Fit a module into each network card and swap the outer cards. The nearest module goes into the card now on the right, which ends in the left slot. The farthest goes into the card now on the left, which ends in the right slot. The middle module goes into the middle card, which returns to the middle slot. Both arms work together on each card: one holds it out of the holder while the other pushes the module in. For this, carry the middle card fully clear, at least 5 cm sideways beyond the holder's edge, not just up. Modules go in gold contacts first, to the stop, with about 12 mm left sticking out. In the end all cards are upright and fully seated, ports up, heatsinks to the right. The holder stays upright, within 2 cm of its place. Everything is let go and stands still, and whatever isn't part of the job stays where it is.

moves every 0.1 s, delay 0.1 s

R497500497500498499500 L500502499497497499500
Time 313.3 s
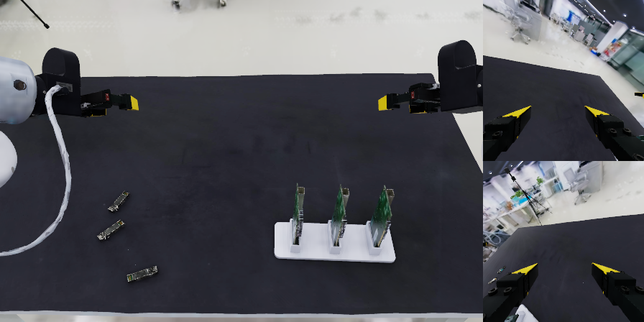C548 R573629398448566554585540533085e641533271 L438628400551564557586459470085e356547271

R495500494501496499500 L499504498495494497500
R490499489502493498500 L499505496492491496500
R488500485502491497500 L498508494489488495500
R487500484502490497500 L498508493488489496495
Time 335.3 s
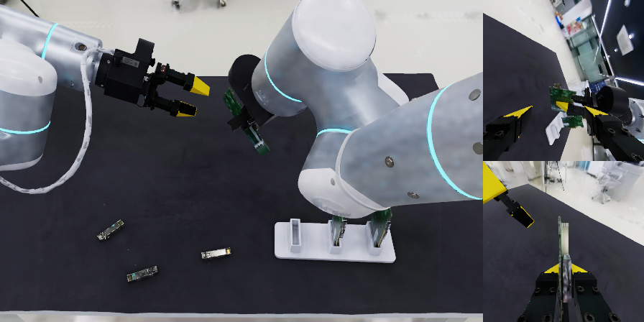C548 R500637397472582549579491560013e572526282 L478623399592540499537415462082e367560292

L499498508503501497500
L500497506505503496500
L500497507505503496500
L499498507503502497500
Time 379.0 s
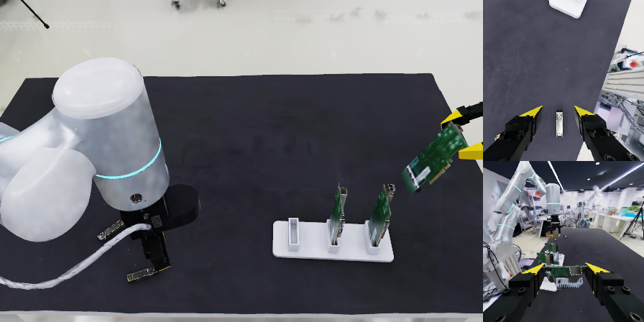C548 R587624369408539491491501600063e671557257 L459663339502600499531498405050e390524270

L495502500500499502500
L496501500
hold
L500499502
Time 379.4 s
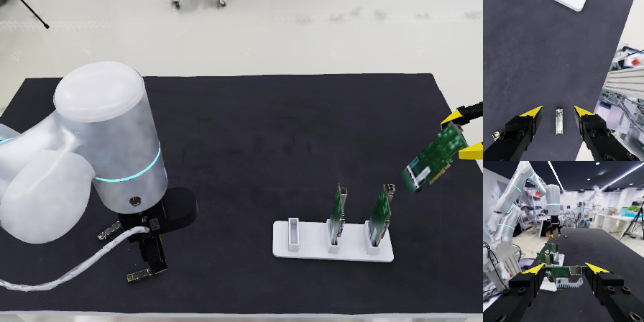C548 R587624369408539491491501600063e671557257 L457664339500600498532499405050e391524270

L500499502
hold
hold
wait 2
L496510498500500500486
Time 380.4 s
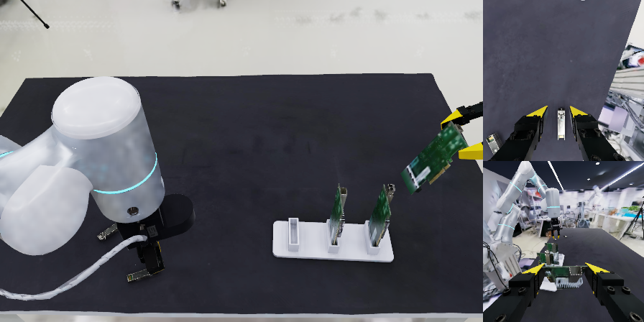C548 R587624369408539491491501600063e671557257 L455670339500600500533500406031e391525273

L497518495
L499513497
L499509497
L499504498500500500471
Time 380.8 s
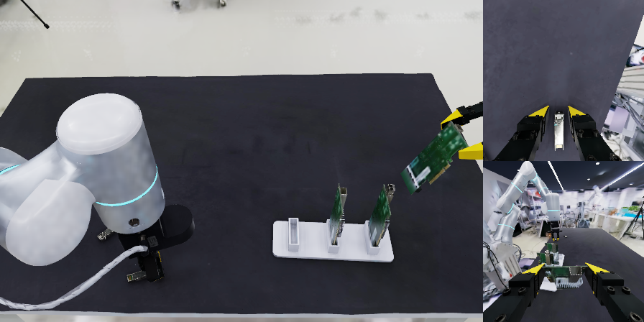C548 R587624369408539491491501600063e671557257 L455675338500600499532499405029e392527276

L499502499500499500471
L499502498499499500485
L499502498499500500488
L499502498499500500488
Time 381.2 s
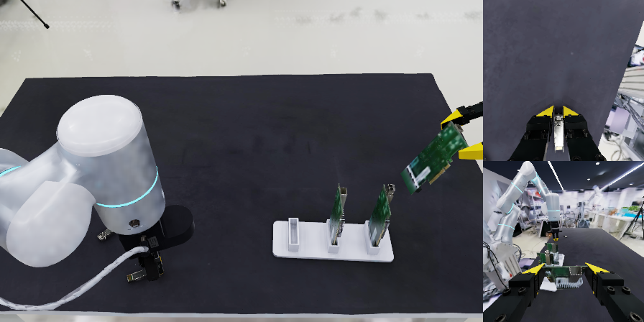C548 R587624369408539491491501600063e671557257 L455675338500600500533500406012e392527276

L499502498500500500488
L499497498
L499493498
L500484499
L502476501
L503470503
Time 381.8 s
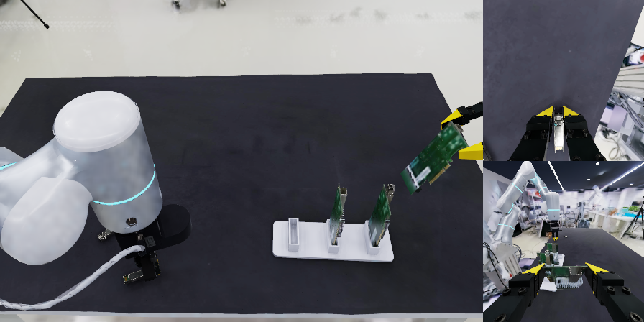C548 R587624369408539491491501600063e671557257 L454671337499600498533498406012e390526273

L504468503
L504478503
L504488503
L502496501
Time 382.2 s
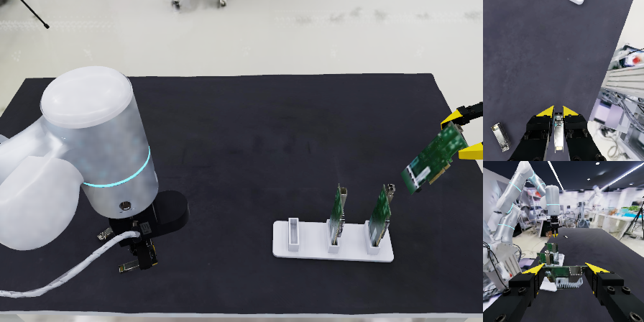C548 R587624369408539491491501600063e671557257 L454664337500600499533499406012e388523268

L502497501
L502498500
hold
hold
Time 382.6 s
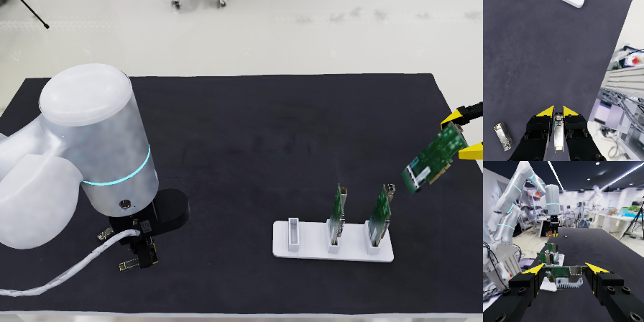C548 R587624369408539491491501600063e671557258 L454663338500600499533499406012e388523267

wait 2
R494500500 L504495504500500498490
R488500501 L508490508500500495490
R477500501 L513483515500500491490
R470500501 L515478520501499488490
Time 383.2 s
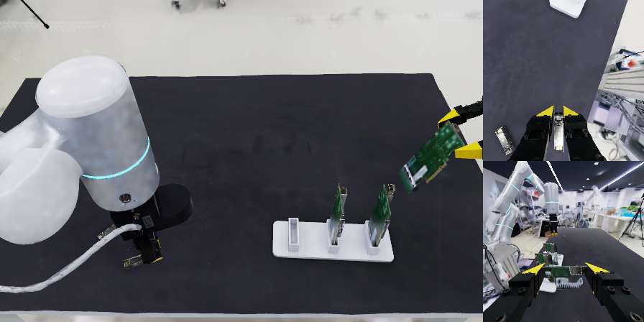C548 R585624370408539493493501600063e670557259 L458659339507600498531496405012e386524267

R466499500500499501490 L516475523501498487490
R465499500 L516475522501499487490
R464499500 L516475523501499487490
R464499500 L516475523501499487490
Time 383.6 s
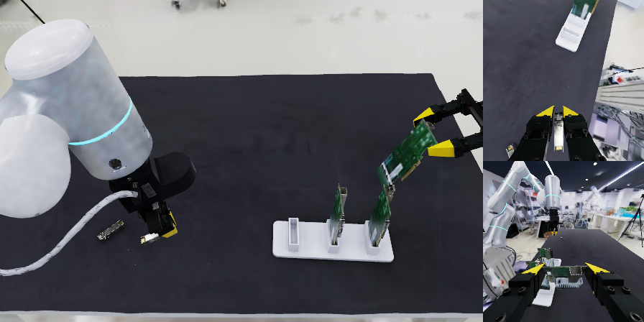C548 R573625372408539493493501600063e669558262 L466649347525597499531491405012e381526267

R464499499500499500490 L516475523501499487490
R465499499 L517475522501499487490
R464499499 L517476522501499487490
R464499500 L517476522500499487490
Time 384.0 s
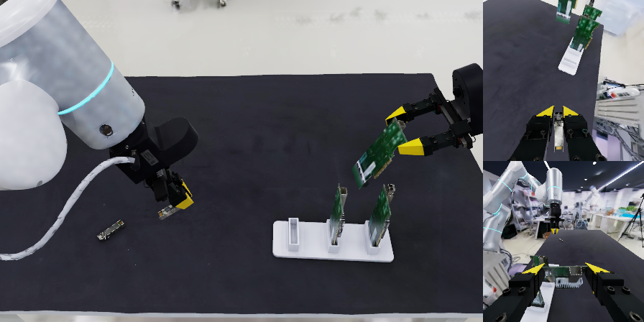C548 R561625374408539494494502600063e666558267 L475639355543590500528486405012e377529269

R464499500 L516476522500499487490
R465499499500499500490 L516476523501499487490
R465500499 L517476522501499487490
R465501499 L518477521500499487490
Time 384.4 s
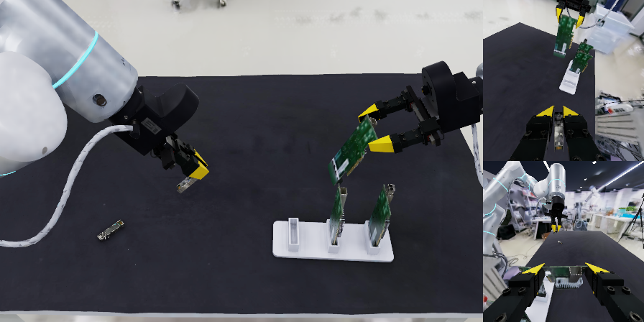C548 R549624375408539495495501600063e663559273 L482629363559581501526482405012e374532272

R465501500 L518477521500499488490
R465501500500500500490 L518477522500499488490
R465501499 L518476522501500487490
R465501497 L518477522501500487490
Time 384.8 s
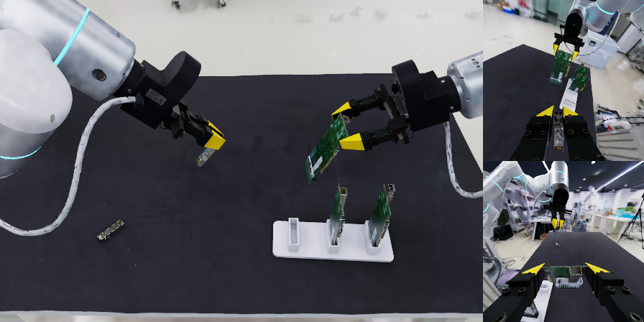C548 R538624377408539496496501600063e659559279 L490618371573569501522478405012e373537276

R466501499 L518477521500499487490
R466501500 L519477521500499487490
R466500501 L519477521500500487490
R466500501 L519477522500500487490
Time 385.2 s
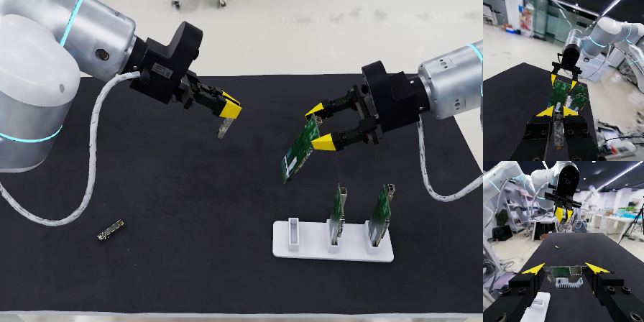C548 R526625378408539495496501600063e654560285 L498608378584554501518475405012e372542282

R466500501 L520478522500500487490
R467500501500500500490 L521480520500500488490
R477500500 L514489513500499493490
R480500498 L515498508500499496490
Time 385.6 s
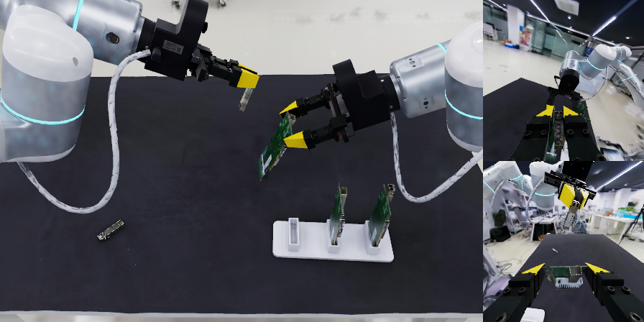C548 R515625379408538496496501600063e648560291 L505600385591541502514473405012e373548288

R482500501 L518502507500500497490
R481500501 L520504505500501497490
R485500500 L514503504
R487500500 L508505503
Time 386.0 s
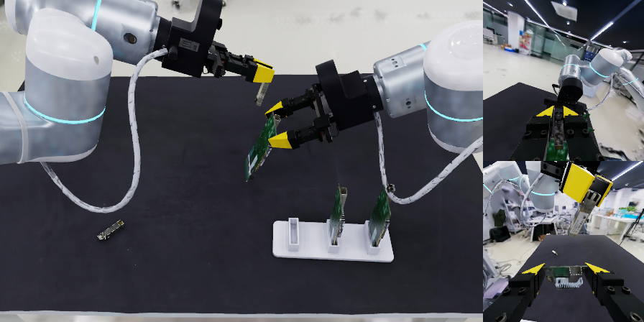C548 R509625379408539496496501600063e645561294 L512600386593538501512473405012e375551292

R489500501 L504507503
R489500501 L502508503
R491500501 L501507502
R492499500 L500507502
